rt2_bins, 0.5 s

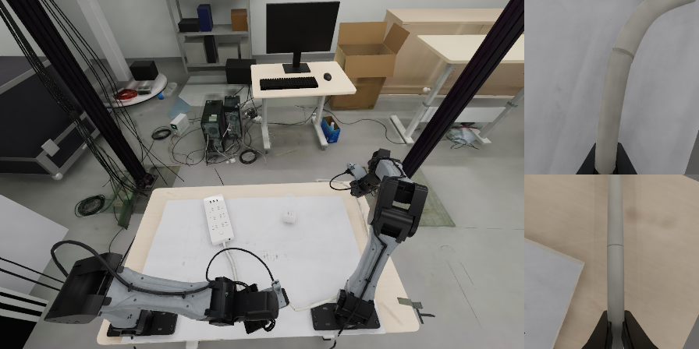R 438 -460 48, 28 13 -95, 38 -92 -2, 8. L 22 -62 53, 15 -39 -91, -95 -33 -2, 8. Camera -104 -65 803, 66 0 -75, -2 -100 -1

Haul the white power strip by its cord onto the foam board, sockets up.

0 128 128 128 128 128 128 255 128 128 128 128 128 128 255
